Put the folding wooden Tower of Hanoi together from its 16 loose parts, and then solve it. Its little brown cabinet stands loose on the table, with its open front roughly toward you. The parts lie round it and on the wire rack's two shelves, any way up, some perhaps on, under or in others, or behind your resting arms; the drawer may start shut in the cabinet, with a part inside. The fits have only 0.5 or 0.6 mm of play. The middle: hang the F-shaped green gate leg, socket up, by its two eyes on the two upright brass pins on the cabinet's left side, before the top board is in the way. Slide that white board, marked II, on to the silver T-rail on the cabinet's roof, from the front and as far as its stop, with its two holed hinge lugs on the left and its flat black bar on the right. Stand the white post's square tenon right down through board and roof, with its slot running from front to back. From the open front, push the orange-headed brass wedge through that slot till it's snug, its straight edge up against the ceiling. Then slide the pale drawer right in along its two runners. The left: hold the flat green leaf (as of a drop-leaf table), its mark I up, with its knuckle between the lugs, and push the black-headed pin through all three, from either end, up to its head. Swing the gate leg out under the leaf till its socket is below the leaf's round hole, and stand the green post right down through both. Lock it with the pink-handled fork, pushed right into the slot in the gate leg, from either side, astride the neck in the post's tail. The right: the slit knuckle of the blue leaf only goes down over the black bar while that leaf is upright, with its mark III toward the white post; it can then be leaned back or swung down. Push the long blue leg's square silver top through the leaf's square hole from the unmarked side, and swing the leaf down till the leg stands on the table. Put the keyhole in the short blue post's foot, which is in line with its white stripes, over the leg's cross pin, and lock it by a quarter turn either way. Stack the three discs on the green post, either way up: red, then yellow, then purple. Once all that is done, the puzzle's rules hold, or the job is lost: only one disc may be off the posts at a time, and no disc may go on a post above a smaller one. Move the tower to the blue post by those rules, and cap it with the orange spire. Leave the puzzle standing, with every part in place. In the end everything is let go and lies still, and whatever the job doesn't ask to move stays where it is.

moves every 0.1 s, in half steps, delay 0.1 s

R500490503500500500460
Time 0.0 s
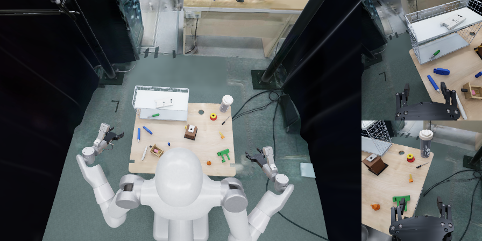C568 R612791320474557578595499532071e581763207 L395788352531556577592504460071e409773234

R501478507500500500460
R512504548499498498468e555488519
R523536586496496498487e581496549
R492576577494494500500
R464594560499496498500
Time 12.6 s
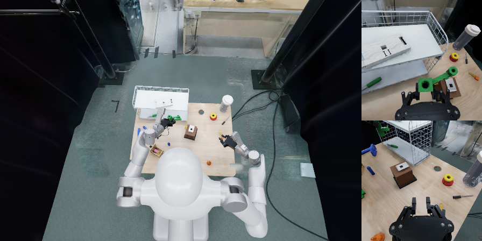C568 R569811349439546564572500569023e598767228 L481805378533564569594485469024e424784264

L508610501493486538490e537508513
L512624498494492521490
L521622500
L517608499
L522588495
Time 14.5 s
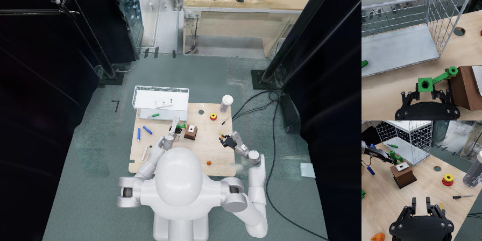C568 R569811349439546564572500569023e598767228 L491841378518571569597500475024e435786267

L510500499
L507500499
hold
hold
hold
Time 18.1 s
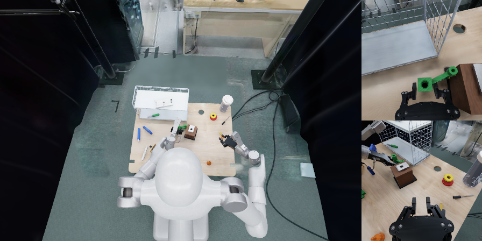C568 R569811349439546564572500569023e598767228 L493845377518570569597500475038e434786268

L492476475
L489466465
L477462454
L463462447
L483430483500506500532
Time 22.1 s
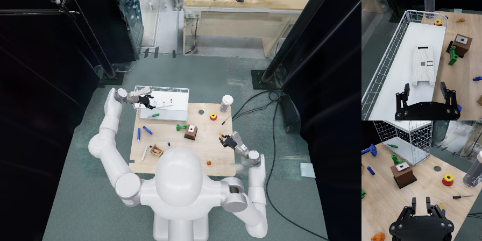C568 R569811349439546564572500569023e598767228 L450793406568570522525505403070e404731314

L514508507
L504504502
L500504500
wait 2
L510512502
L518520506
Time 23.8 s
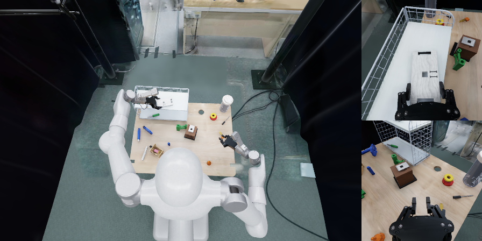C568 R569811349439546564572500569023e598767228 L460802410568570522525507403063e414736319

L499502498500500500460
hold
hold
hold
hold
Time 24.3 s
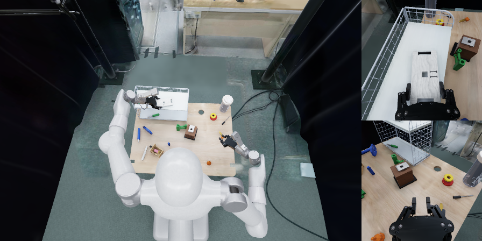C568 R569811349439546564572500569023e598767228 L460802410568570522525507403063e413735319

R497484503499496498540 L499496498
R492468506499494496540 L499488498
R463440521502486490536 L500468500
R437422530502480487517 L501448504
R412416533503472482507 L504426486492496497490
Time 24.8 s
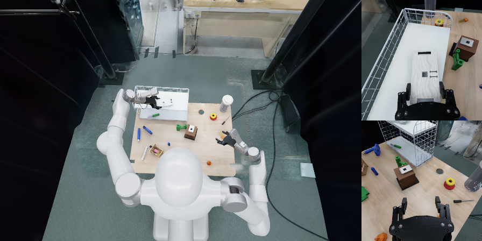C568 R562802351436551558566497575070e602766234 L460797409568570522525506403063e409733317

R403422531503468479500 L510412465484492493490
R402436523503464479500 L511402454479490491490
R406452519505466478500 L513400447477490491490
R419474519505466478500 L512396443475490490490
R425488517503466479500 L511394438475490490490
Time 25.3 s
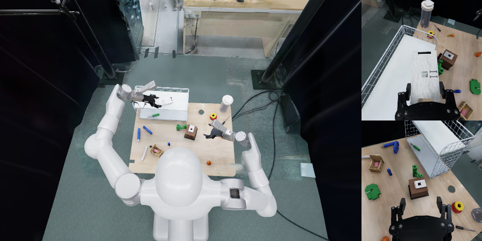C568 R537791355432563538540488591071e609763255 L462775397570570514534483408063e398726311

R444508524502468477500 L515414435498506491490
R452518530503466479500 L521432429519520494490
R473526536503470482500 L530506440530528498490
R487530537503476485500 L539566453535532501490
R491524526502486490500e499478548 L546608455527528501490
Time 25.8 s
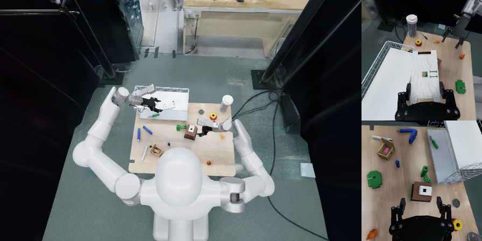C568 R528798361437575520511483598071e608761275 L468769382574566512518497402063e390725302

R483516514502494496500e505480530 L549612458521524500490
R497508508 L554616459516520500490
R501500504 L563610460513518500490
L570606459510516499490
Re511482507 L577600458507514496490e533562508
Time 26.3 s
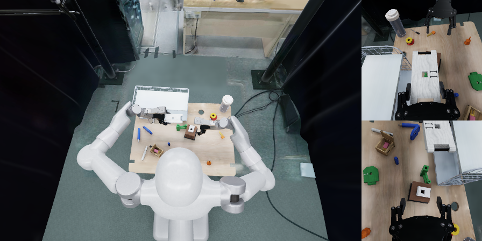C568 R525800362437576519508482598071e608758281 L484800372576565509500514401063e394737302

Re514480507 L588588462505514496490e543564513
R508500503 L595576469505512496490
R504498502 L591538480503508497490
L581512484500506497490
L557492496
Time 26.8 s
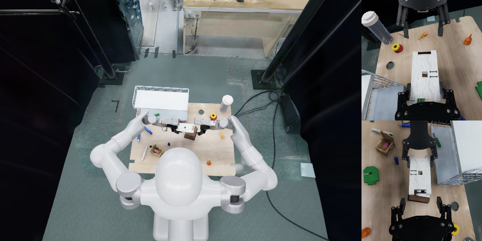C568 R526800362438576519508482598071e609756281 L503812367577563505493517402063e401747305

L537490497
Re508486506 L515492503
Re508486506 L508492501
R505500503 L504496502
L504496502
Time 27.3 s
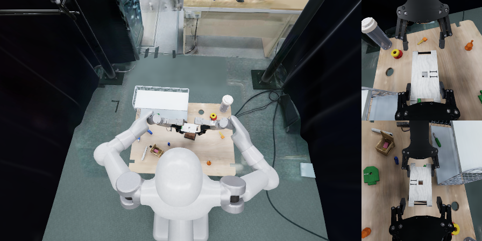C568 R526800362438576519508482598071e610755281 L507811366578563505493517402063e404748307

L503496500
L503496500
L503496500
L501496502
L501496502
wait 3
R490510501498502501500
R483522501498504501500
R472534501498506501500
R467538502498506501500
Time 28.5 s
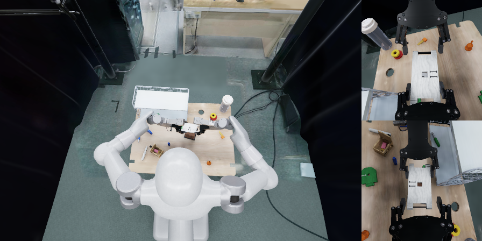C568 R524804363438576521511482598071e608756282 L507811366578563505492517402063e404747307

R470534502
R476528502
R483518501
R487510500
R494504500498500501460
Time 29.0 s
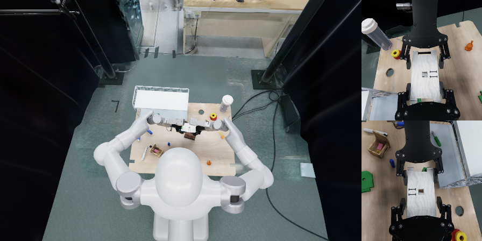C568 R519810364438575521512483598071e605760283 L507811366578563505492517402063e404747307

R497502500498500501460
R497500500500500500460
R499500498500500500460
R499500498500500500460
hold
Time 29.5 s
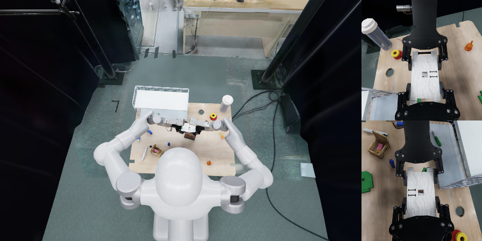C568 R519810364438575521512483598062e605760283 L507811366578563505492517402063e404747307

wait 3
L501500502500500500514
L501500502500500500509
L500500500500500500508
hold
hold
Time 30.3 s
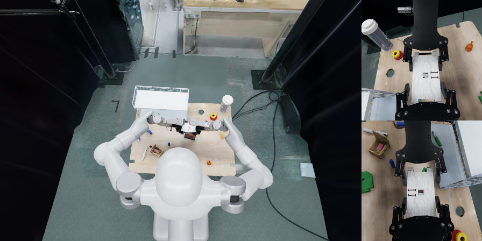C568 R519810364438575521512483598062e605760283 L508810367578562505492518402070e404747307

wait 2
L494500500
L489496499
L476482497
L466472497
L455464499
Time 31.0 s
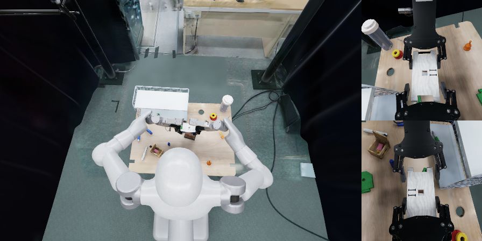C568 R519810364438575521512483598062e605760283 L504807366578562505492517402070e400746305

L448460497
R504510489497502503490 L438470492499480496500
R509520479495502507490 L433482486495460488500
R504552462488508510490 L430510470491454487500
R499580453483514514490 L435528466492456488500
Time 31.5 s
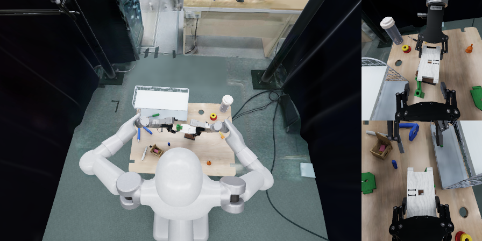C568 R519814361435573521516486598062e605762280 L489801365579557522516515403070e388741292

R497586453482514513490 L436540462492456488500e458502410
R497578463481514508490 L438542461491456487500e467498415
R499552483488510505490 L439544460491456487500
R500532497493506504490 L439544460491456487500
R501512502 L449532462492464488500
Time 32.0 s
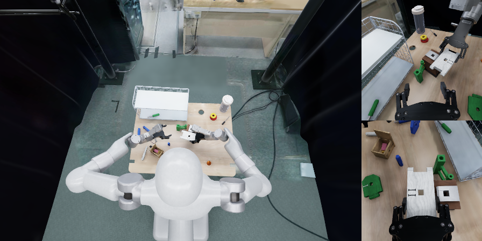C568 R519830354432571519526500597062e603766273 L473809358571548552556506417070e379739274

L459526464492470491500
L474510475495480494500
L483502477496488498500
L491498489
L499502493
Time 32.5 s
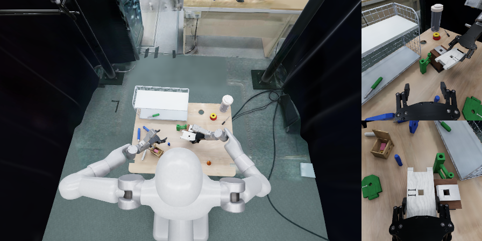C568 R519830354432571518526500596062e603767273 L466811353563547561569501428070e377736267

L500502497
L500502497
L500502497
L500504497
L500504497
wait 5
R503504503502500499509
R502506506503500497500
R502508506
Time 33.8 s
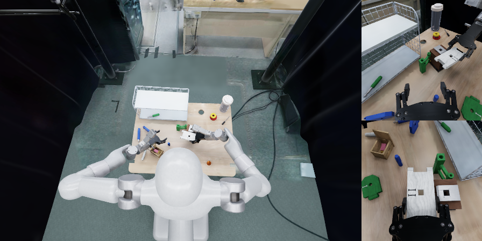C568 R519830355432571519526499596063e603767273 L467811352564547561569500428070e377735267

R500506506
R502504509
R503504510
R503504510
R503502510
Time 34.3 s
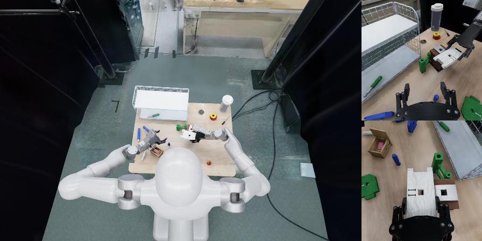C568 R519831356432571519526499596063e602767274 L467811352564547561569500428070e377735267

R504502507
R501502504
hold
hold
R501502504
R501502507
